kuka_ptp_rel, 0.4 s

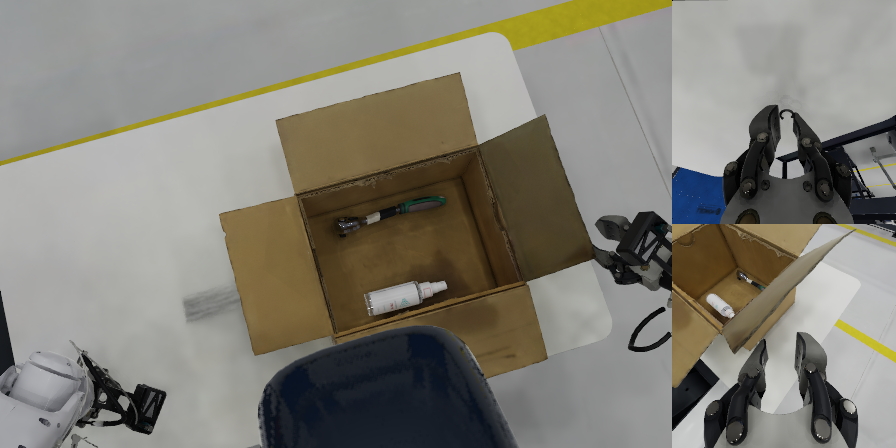R joints -17 10 -7 -101 -32 -24 -28, 339 -412 201, 69 55 -47, 62 -78 0, 33. L joints -32 -34 58 -90 95 -38 7, 343 385 41, -4 -2 -100, -81 59 2, 17. Camera 233 21 1309, 21 -6 -98, -29 -96 0

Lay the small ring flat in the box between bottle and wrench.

R: GRIP(34.2)
L: PTP_REL {A1 -10.15, A2 8.07, A3 -4.83, A4 -10.33, A5 -17.74, A6 -10.37, A7 -10.92}
L: GRIP(2.8)
